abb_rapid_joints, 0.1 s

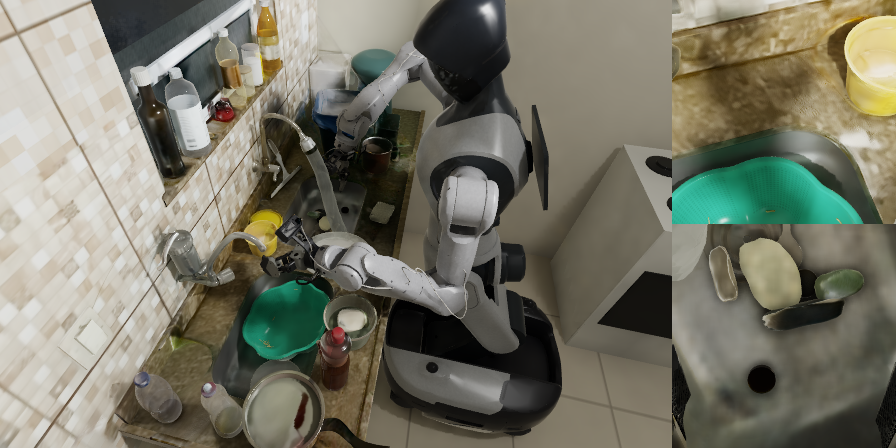R joints 30 -46 -42 -107 -3 -8 33, 434 -118 192, 24 41 -88, 92 -37 8, 94. L joints 84 -83 -123 -126 51 -34 -62, 455 352 341, 93 -24 -28, -26 -96 -2, 121. Camera 136 983 1129, 17 -69 -71, -97 -25 1
T_ROB_R: MoveAbsJ [29.9,-45.7,-42.2,-107.1,-3.0,-7.7,32.6], vmax, fine, tool0;
T_ROB_R: g_MoveTo 94.3;
T_ROB_L: MoveAbsJ [83.8,-83.5,-123.5,-126.3,51.4,-33.8,-61.6], vmax, fine, tool0;
T_ROB_L: g_MoveTo 120.6;

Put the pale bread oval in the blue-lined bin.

T_ROB_R: MoveAbsJ [26.2,-53.0,-42.4,-100.0,-5.8,-14.8,31.8], vmax, fine, tool0;
T_ROB_R: g_MoveTo 85.4;
